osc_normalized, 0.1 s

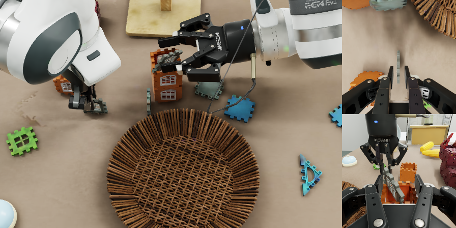R 555 35 119, -13 98 -18, 99 13 0, 54. L 496 177 52, 1 1 -100, -100 6 -1, 23. Camera -7 2 867, 50 2 -86, 4 -100 0

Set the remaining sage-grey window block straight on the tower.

[0.000, 0.000, 0.000, 0.000, 0.000, 0.000, -0.24, -0.001, 0.000, 0.043, 0.000, 0.000, 0.000, 0.45]
